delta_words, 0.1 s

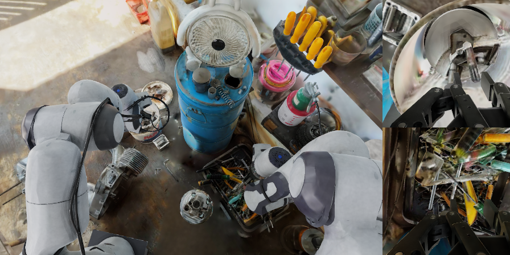R 244 1064 200, -3 100 4, -73 0 -69, 39. L -263 1125 502, 5 99 12, -93 0 37, 31. Camera 1286, -1 93 37, 100 1 0

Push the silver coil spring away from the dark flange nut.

R right 0 close 1 L up 9 near 1 tipaway 0 open 1
